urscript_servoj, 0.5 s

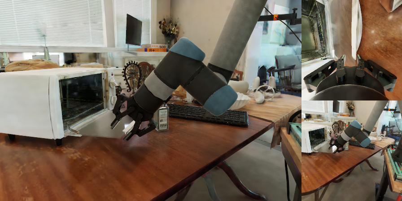R joints -177 -59 130 -201 -86 85, 570 183 47, 63 10 -77, -76 -13 -64, 40. Camera 275 624 258, 41 -88 -23, -91 -42 0
servoj([-3.0853, -1.0344, 2.2711, -3.4999, -1.5015, 1.4830])
rq_move(135)

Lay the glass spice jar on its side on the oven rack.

servoj([-3.1866, -1.3232, 2.2771, -3.0511, -1.3523, 1.3113])
rq_move(30)
